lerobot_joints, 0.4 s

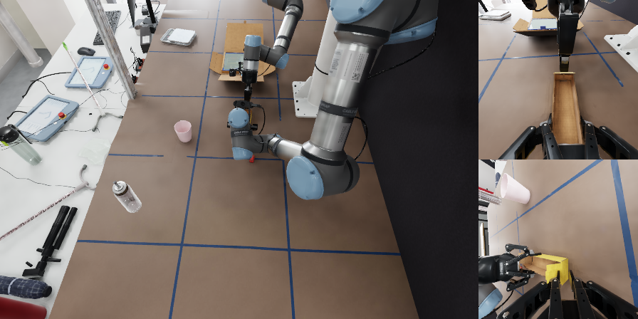R joints 21 -46 74 -40 105 92, 371 101 43, 6 56 -82, -10 -82 -57, 22. L joints -35 -107 -80 -161 -126 12, 385 223 14, -7 -57 -82, -99 11 0, 55. Camera 372 1111 1020, 2 -57 -82, -100 -3 -1
{"right_j1.pos": 21.2, "right_j2.pos": -46.5, "right_j3.pos": 74.2, "right_j4.pos": -39.7, "right_j5.pos": 105.4, "right_j6.pos": 92.1, "right_grip.pos": 26, "left_j1.pos": -34.7, "left_j2.pos": -107.3, "left_j3.pos": -80.0, "left_j4.pos": -161.2, "left_j5.pos": -125.6, "left_j6.pos": 12.4, "left_grip.pos": 62}

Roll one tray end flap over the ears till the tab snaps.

{"right_j1.pos": 21.0, "right_j2.pos": -45.5, "right_j3.pos": 73.3, "right_j4.pos": -39.9, "right_j5.pos": 105.3, "right_j6.pos": 92.1, "right_grip.pos": 26, "left_j1.pos": -34.7, "left_j2.pos": -107.3, "left_j3.pos": -80.0, "left_j4.pos": -161.2, "left_j5.pos": -125.6, "left_j6.pos": 12.4, "left_grip.pos": 16}
